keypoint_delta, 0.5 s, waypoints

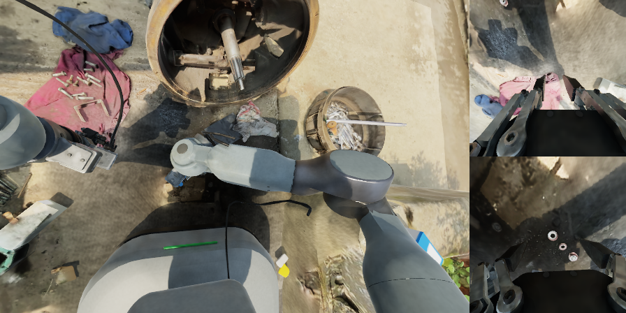R -2 737 18, 0 100 0, -77 0 64, 101. L -249 571 42, -1 100 1, -42 0 -91, 35. Camera 759, 24 97 5, 97 -24 0

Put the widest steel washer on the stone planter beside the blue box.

R500515502452500541546500461 L500500500498500496502500504
